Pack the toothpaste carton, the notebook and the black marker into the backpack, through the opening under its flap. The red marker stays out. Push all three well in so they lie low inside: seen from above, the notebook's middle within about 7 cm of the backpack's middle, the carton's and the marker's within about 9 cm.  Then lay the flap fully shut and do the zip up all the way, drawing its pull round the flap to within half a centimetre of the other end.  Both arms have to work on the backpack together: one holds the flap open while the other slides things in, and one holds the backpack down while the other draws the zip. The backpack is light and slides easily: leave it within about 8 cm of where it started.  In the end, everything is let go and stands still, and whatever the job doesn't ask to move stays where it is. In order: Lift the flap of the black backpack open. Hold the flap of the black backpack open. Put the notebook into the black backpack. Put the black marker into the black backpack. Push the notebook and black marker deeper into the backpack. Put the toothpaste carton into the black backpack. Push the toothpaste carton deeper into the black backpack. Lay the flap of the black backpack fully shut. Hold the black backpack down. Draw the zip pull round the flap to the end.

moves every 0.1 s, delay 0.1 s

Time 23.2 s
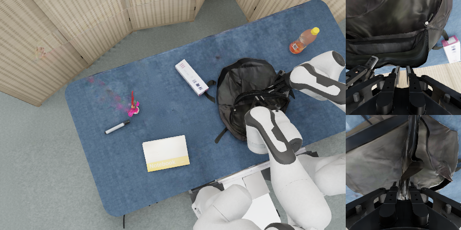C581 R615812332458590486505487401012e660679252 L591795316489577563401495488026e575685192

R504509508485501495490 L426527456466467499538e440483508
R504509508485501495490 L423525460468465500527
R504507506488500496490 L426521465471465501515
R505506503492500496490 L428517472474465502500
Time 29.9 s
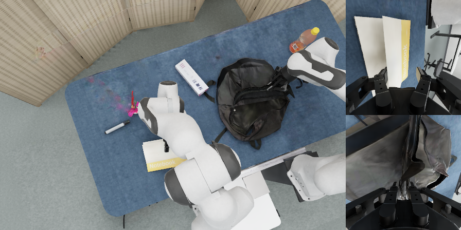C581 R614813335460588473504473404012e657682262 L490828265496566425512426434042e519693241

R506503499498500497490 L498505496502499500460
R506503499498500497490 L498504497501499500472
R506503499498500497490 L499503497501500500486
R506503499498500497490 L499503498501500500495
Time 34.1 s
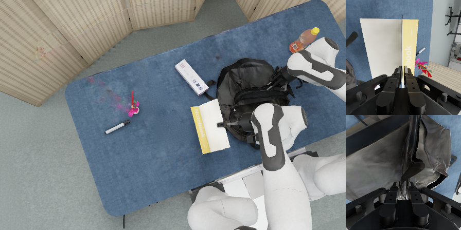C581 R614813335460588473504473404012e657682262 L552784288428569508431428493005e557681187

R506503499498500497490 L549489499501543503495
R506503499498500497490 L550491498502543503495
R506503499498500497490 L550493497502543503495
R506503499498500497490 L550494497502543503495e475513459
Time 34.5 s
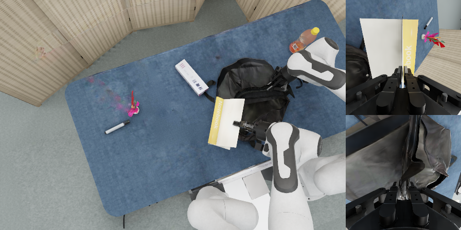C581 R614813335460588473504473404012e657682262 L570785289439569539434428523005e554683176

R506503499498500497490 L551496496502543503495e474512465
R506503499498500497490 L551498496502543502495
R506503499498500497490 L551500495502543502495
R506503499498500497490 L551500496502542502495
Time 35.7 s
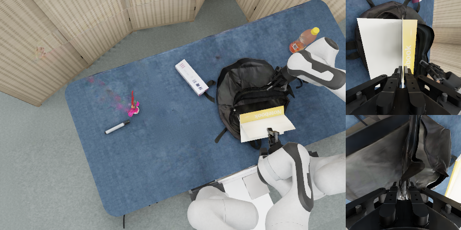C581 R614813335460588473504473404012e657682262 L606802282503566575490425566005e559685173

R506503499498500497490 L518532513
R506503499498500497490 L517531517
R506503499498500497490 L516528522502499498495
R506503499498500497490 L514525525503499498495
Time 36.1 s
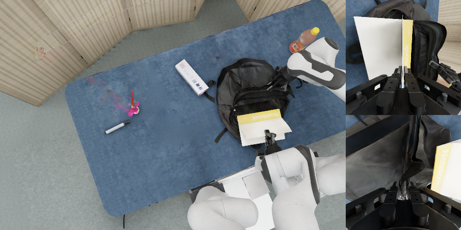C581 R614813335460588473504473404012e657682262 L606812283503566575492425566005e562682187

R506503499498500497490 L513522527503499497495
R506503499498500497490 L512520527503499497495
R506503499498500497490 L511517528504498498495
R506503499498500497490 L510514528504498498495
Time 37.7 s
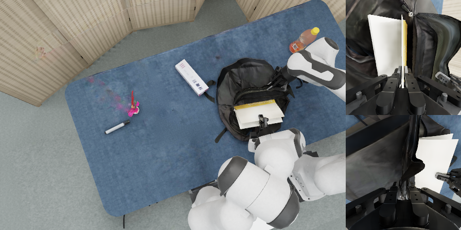C581 R614813335460588473504473404012e657682262 L605826303504563578489423563005e554685231

R506503499498500497490 L506497512503499501495
R506503499498500497490 L506497512503500501495
R506503499498500497490 L506497512503500501495
R506503499498500497490 L506497512503500501495
R506503499498500497490 L506497512503500501495
R506503499498500497490 L506497512503500501495
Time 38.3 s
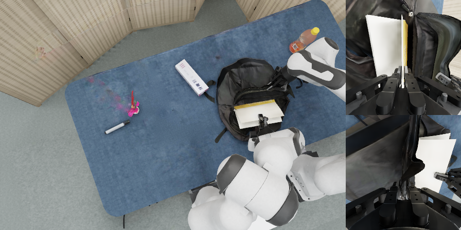C581 R614813335460588473504473404012e657682262 L605826303504563578489423563005e553685232

R506503499498500497490 L506497511
R506503499498500497490 L506498508
R506503499498500497490 L505499505
R506503499498500497490 L504499503
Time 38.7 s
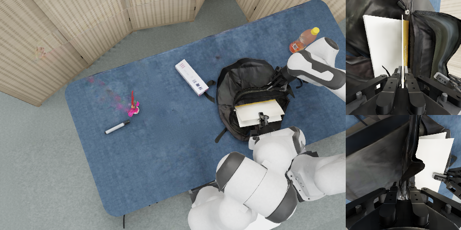C581 R614813335460588473504473404012e657682262 L606825305503561579490422561005e553686234

R506503499498500497490 L503498502
R506503499498500497490 L502498502
R506503499498500497490 L501498501
R506503499498500497490 L501498501
R506503499498500497490 L501498501
R506503499498500497490 L501498501
R506503499498500497490 L501498501
R506503499498500497490 L501498501
R506503499498500497490 L501498501
R506503499498500497490 L501498501
R506503499498500497490 L501498501
R506503499498500497490 L501498501
R506503499498500497490 L501498501
R506503499498500497490 L501498501
R506503499498500497490 L501498501501500500514
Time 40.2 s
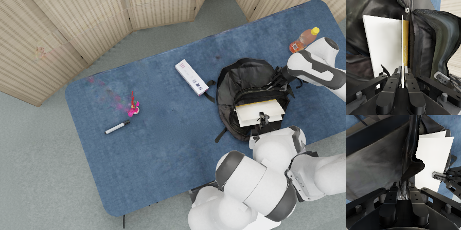C581 R614813335460588473504473404012e657682262 L606825305503561579490422561005e553686234

R506503499498500497490 L501498501501500500514
R506503499498500497490 L501498501501500500514
R506503499498500497490
R506503499498500497490 L497502498
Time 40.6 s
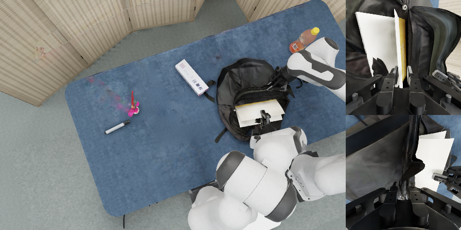C581 R614813335460588473504473404012e657682262 L608824306504560580490421560019e553686234

R506503499498500497490 L496503498
R506503499498500497490 L496503498
R506503499498500497490 L496503498
R506503499498500497490 L496503498
R506503499498500497490 L496503498
R506503499498500497490 L496503498
R506503499498500497490 L496503498
R506503499498500497490 L496503498
R506503499498500497490 L498495489
R506503499498500497490 L500487480
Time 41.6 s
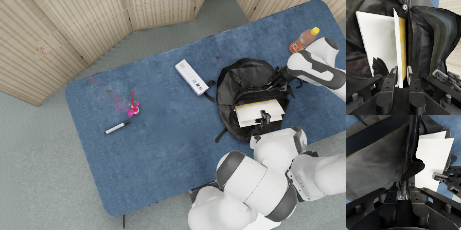C581 R614813335460588473504473404012e657682262 L608825306504560580490421560019e554686233

R506503499498500497490 L502478472
R506503499498500497490 L502467467500499500500
R506503499498500497490 L491457469499497499500
R506503499498500497490 L479450473499495498500
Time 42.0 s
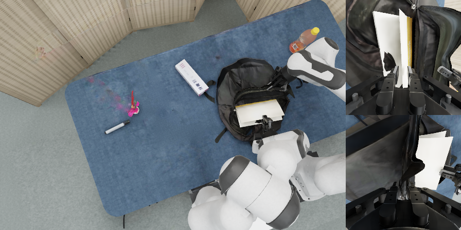C581 R614813335460588473504473404012e657682262 L610823297505565575489425566019e556683224

R506503499498500497490 L461448480498489495524
R506503499498500497490 L448448486497484493524
R506503499498500497490 L434454491495477490522
R506503499498500497490 L427460494494472487511
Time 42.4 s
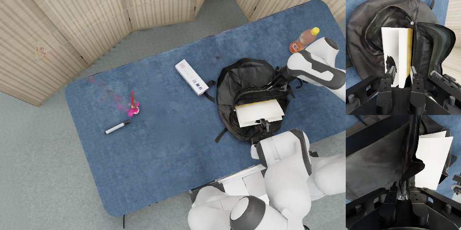C581 R614813335460588473504473404012e657682262 L599813293501572570478432570042e561680201

R506503499498500497490 L419469495492468485500
R506503499498500497490 L415476496492466483500
R506503499498500497490 L412480495492464482500
R506503499498500497490 L413482493493463482500
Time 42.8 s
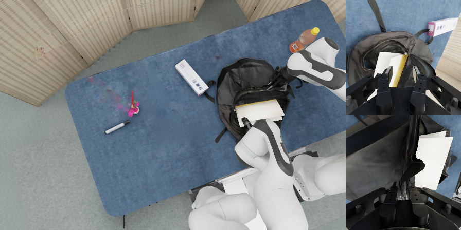C581 R614813335460588473504473404012e657682262 L575807293490580559446445564043e560681185

R506503499498500497490 L416485488492462480500e313519466
R506503499498500497490 L416489482491459477500e276549456
R506503499498500497490 L409494477488453473500e268580442
R506503499498500497490 L398499469485448468500e293590429
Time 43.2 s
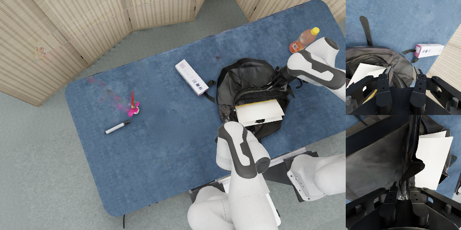C581 R614813335460588473504473404012e657682262 L557800297481579558431447549043e544682179

R506503499498500497490 L390508459482443462500e320597422
R506503499498500497490 L387519450480440456500e348598421
R506503499498500497490 L389529442479439452500e378595425
R506503499498500497490 L397533441480441450500e408586432
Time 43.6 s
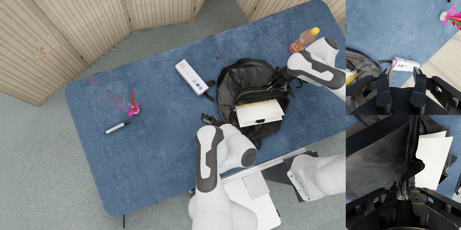C581 R614813335460588473504473404012e657682262 L528795295470583547411457518043e520690168

R506503499498500497490 L406529446484443452500e436573442
R506503499498500497490 L417517458490448457500e461555455
R506503499498500497490 L426503475496454466500
R506503499498500497490 L433492489500459475500
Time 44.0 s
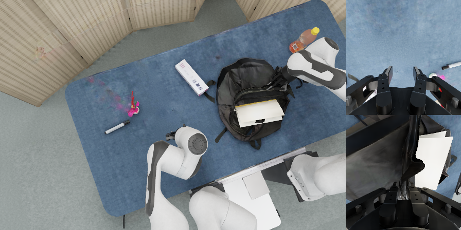C581 R614813335460588473504473404012e657682262 L498806278488598517406494467043e505704157

R506503499498500497490 L433490494500461480500
R506503499498500497490 L432492496499460482500
R506503499498500497490 L429497496498460482500
R506503499498500497490 L426500497497459482500
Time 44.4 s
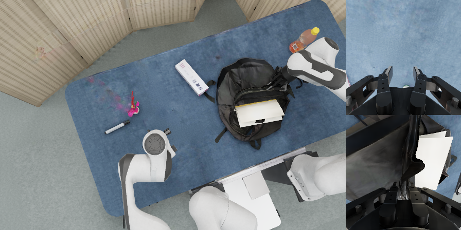C581 R614813335460588473504473404012e657682262 L476805273500599512426509434043e502707155

R506503499498500497490 L424503500496459483500
R506503499498500497490 L423504502495459484500
R506503499498500497490 L422506506494459484500
R506503499498500497490 L422507508494459483500
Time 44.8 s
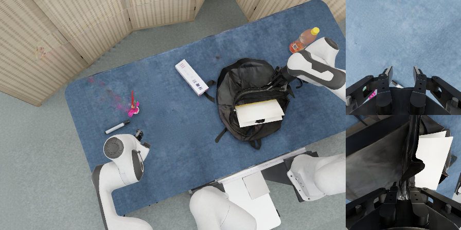C581 R614813335460588473504473404012e657682262 L453809268513599510461514409043e495708162

R506503499498500497490 L423510514494460483500
R506503499498500497490 L424512518495460483500
R506503499498500497490 L428517526496460482500
R506503499498500497490 L432522533497459481500
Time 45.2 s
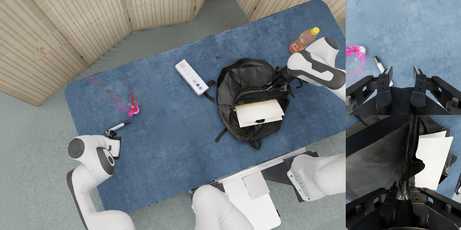C581 R614813335460588473504473404012e657682262 L429813268522597509501509400043e485711175

R506503499498500497490 L437529543498459479500
R506503499498500497490 L441537550500459477500
R506503499498500497490 L462534545503471481500
R506503499498500497490 L480529536505482485500
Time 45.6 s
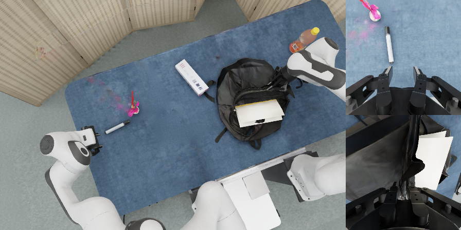C581 R614813335460588473504473404012e657682262 L410818275530595512538500408043e475720187

R506503499498500497490 L496520525506490488500
R506503499498500497490 L502511517506493491500
R506503499498500497490 L504505513505495493500
R506503499498500497490 L505503513504496494500
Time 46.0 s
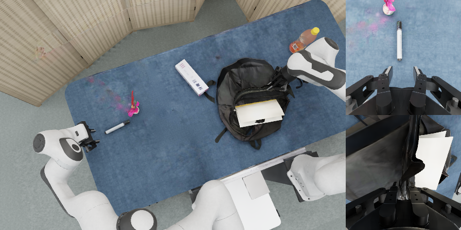C581 R614813335460588473504473404012e657682262 L407822278534593515543499410043e470727191

R506503499498500497490 L506504514504496494500
R506503499498500497490 L507504514504497494500
R506503499498500497490 L507505515505497495500
R506503499498500497490 L507505515505497495500
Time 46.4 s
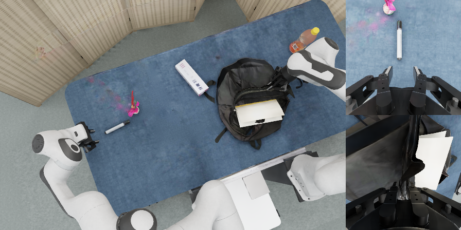C581 R614813335460588473504473404012e657682262 L407822278534593515543498410043e470727191

R506503499498500497490 L507505515505497495500
R506503499498500497490 L507505515505497495500
R506503499498500497490 L507505515505497495500
R506503499498500497490 L506505514504497495500
R506503499498500497490 L504506512503498496500
R506503499498500497490 L501504509502498498500
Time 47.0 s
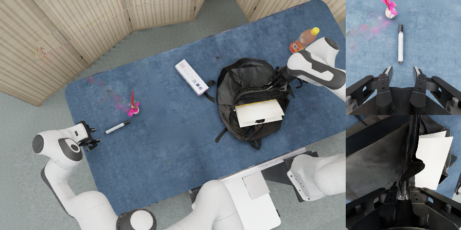C581 R614813335460588473504473404012e657682262 L409823280537591518545499411043e470728191

R506503499498500497490 L499502506
R506503499498500497490 L498500504
R506503499498500497490 L497500504
R506503499498500497490 L497500503
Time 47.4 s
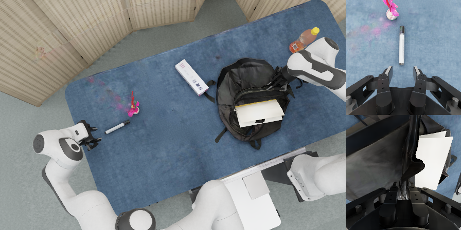C581 R614813335460588473504473404012e657682262 L409823281538591518546499411043e469730191

R506503499498500497490 L498500503
R506503499498500497490 L498501503
R506503499498500497490 L499501503
R506503499498500497490 L499501503
R506503499498500497490 L499501503
R506503499498500497490 L504512507
R506503499498500497490 L510523510
R506503499498500497490 L515533512
R506503499498500497490 L517539512
R506503499498500497490 L515534508
R506503499498500497490 L512530505499501502500
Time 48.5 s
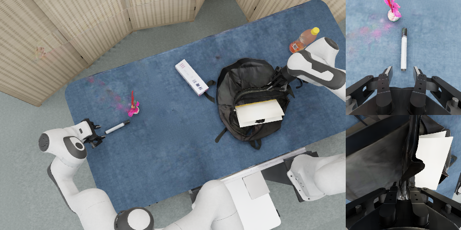C581 R614813335460588473504473404012e657682262 L414831285540589521547500412043e468733191

R506503499498500497490 L508524502499502503500
R506503499498500497490 L505521500498502504500
R506503499498500497490 L502517498498502505500
R506503499498500497490 L501516498498501505500
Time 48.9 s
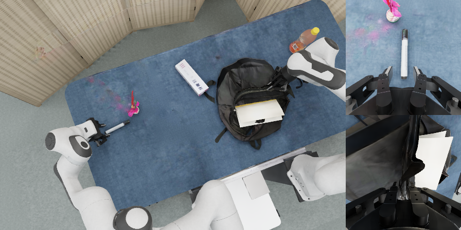C581 R614813335460588473504473404012e657682262 L417836287541589521546500411043e467735192

R506503499498500497490 L501515497498501504500
R506503499498500497490 L502516497498501504500
R506503499498500497490 L502517498498501504500
R506503499498500497490 L502517498498501504500
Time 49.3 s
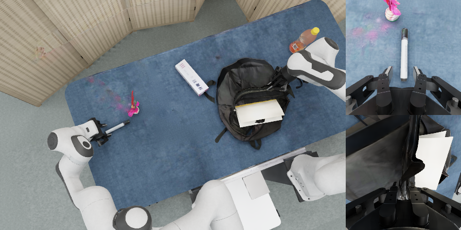C581 R614813335460588473504473404012e657682262 L418838287541589522546500411043e467736192

R506503499498500497490 L502517499498501504500
R506503499498500497490 L501514498497501504500
R506503499498500497490 L499511497497501504500
R506503499498500497490 L498509496498501505500
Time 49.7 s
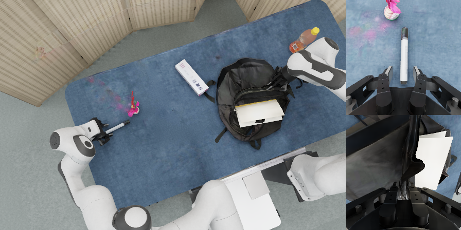C581 R614813335460588473504472404012e657682262 L419841287541588521546500411043e466737192

R506503499498500497490 L497507496498501505500
R506503499498500497490 L497507496498501505500
R506503499498500497490 L498507495498501504500
R506503499498500497490 L498507495498501504500
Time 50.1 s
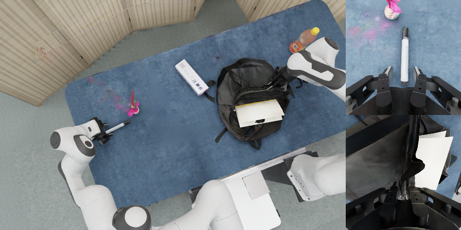C581 R614813335460588473504472404012e657682262 L419841288541589522546500411043e466737192

R506503499498500497490 L499507495498501504500
R506503499498500497490 L499507495498501504500
R506503499498500497490 L499507495498501504500
R506503499498500497490 L499507495498502504500
R506503499498500497490 L499507495498502504500
R506503499498500497490 L499506496498501503500
R506503499498500497490 L499505496498501503500
R506503499498500497490 L498505496499501503500
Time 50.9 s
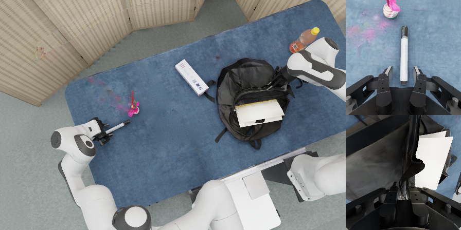C581 R614813335460588473504472404012e657682262 L418841287540589520546500411043e466737192

R506503499498500497490 L499505497499501503500
R506503499498500497490 L499505497499501503500
R506503499498500497490 L499505497499501503500
R506503499498500497490 L499505496499501503500
R506503499498500497490 L499505496
R506503499498500497490 L500503497
R506503499498500497490 L500502497
R506503499498500497490 L499502497
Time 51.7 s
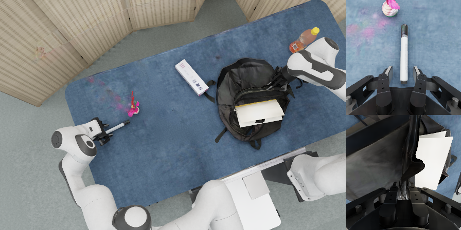C581 R614813335460588473504472404012e657682262 L418842287539590520545500411043e466737192

R506503499498500497490 L499502497
R506503499498500497490 L499502497
R506503499498500497490 L499502497499500501460
R506503499498500497490 L499502497499500501460
R506503499498500497490 L500502497499500501460
R506503499498500497490 L500501497499500501474
